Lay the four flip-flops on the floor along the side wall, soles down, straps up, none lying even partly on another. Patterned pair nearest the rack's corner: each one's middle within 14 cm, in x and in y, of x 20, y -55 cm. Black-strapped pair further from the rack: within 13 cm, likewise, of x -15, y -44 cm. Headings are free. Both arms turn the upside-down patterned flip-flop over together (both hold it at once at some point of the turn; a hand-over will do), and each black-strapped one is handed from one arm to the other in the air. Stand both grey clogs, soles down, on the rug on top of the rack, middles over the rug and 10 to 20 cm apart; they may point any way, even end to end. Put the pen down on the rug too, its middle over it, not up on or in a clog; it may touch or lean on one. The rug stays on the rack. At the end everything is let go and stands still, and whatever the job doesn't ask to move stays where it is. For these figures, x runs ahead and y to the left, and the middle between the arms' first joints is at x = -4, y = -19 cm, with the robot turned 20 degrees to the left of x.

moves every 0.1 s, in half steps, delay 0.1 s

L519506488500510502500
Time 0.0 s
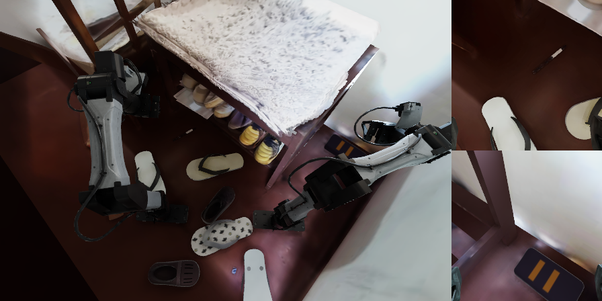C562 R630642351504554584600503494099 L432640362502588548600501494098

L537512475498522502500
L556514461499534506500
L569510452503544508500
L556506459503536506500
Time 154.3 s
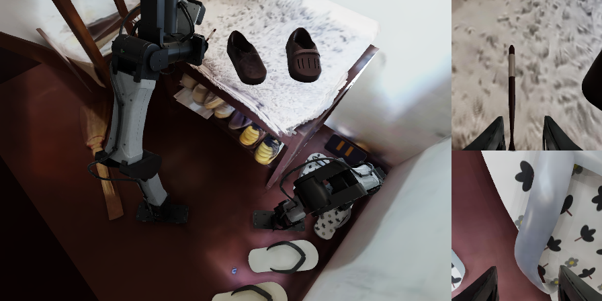C562 R605708301496600493559497420045 L483595385540546579590497457030

R517476508501500490500 L480458486514494498500
R517478508503500490500 L485466496512494499500
R517478508503500490500 L485472496512494499500
R517480510503500490500 L486470498512494499500
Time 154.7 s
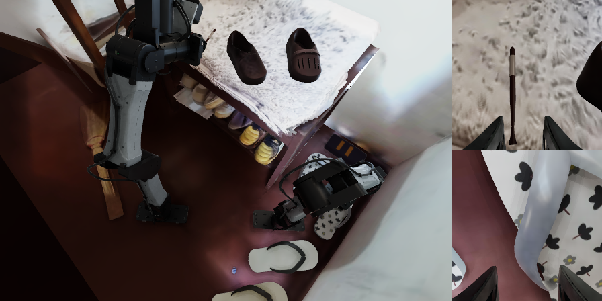C562 R605707301496600493559496420045 L482592383540544580590497456030

R515484508503498492500 L486478500508494499500
R508492503 L487484495506494501500
R504496502 L490488497506494501500
L492496501
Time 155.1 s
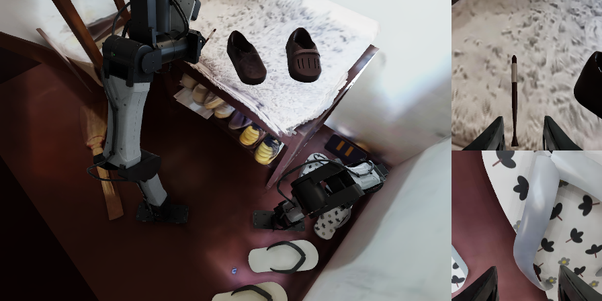C562 R607705302500600494559495420045 L482589382540541582590497457030

L494500501
L498504500
L502506504
L502506504
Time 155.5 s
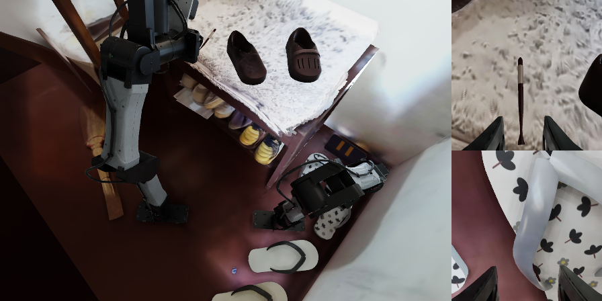C562 R607705303500600494559495420045 L480588382538540584591499459030

L502504504
L502504504
hold
hold
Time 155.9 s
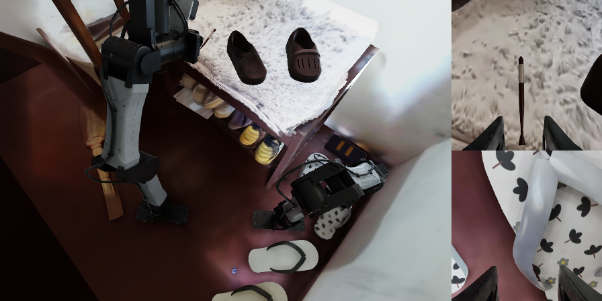C562 R607705303500600494559495420045 L480589383538540583591499459030

R498454502494500497500
R498410504489500493500
R507380511493500489500
R510378513497504488500
R507426507499506494500
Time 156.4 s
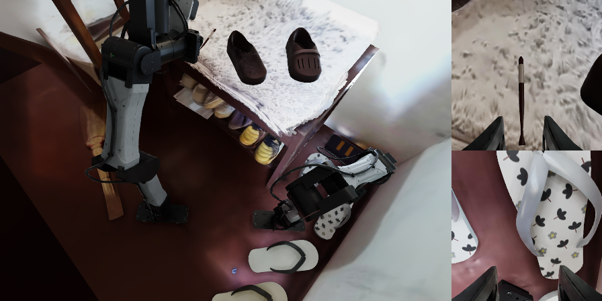C562 R606689303501599490562491422045 L480589383538540583591499459030

R507470505500506496500
R500500500498506500500
R498506498496506502500
R498506498498506502500
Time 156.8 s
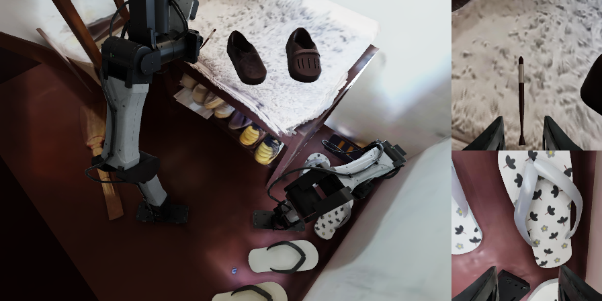C562 R607682304505599491561490422045 L480589383538540583591499459030

R498506498
R498506500
R498506500
R498504500
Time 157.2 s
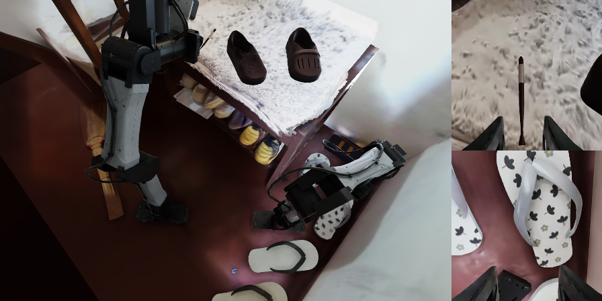C562 R607682304505599490559489420045 L480589383538540583591499459030

R498504498
hold
hold
hold
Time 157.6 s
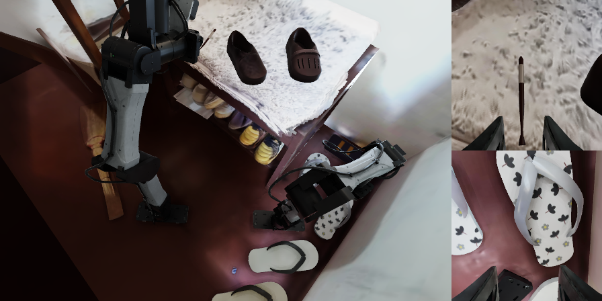C562 R607683304504599490559490420045 L480589383538540583591499459030

hold
hold
hold
hold
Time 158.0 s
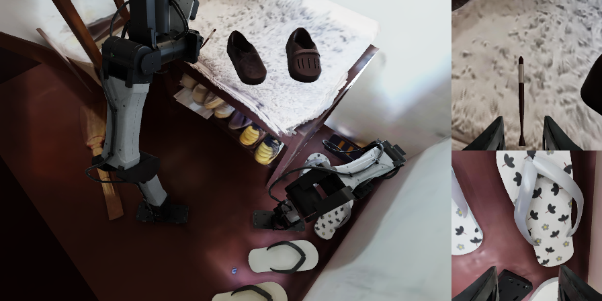C562 R607683304504599490559490420045 L480589383538540583591499459030

hold
hold
hold
hold
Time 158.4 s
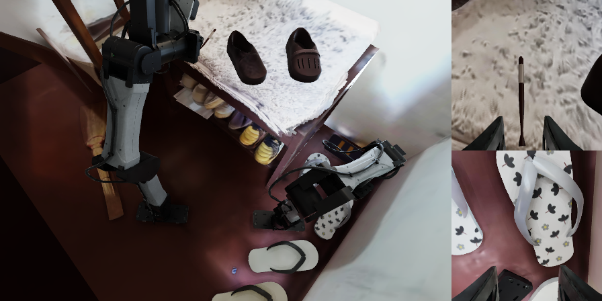C562 R607683304504599490559490420045 L480589383538540583591499459030

hold
hold
hold
hold
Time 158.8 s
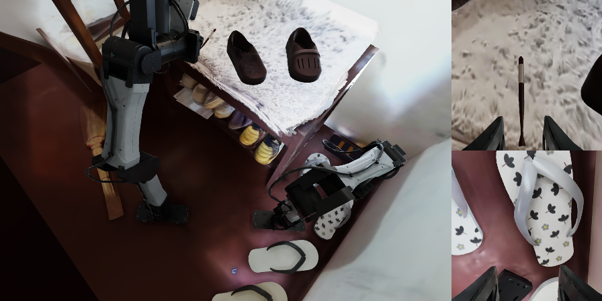C562 R607683304504599490559490420045 L480589383538540583591499459030

done
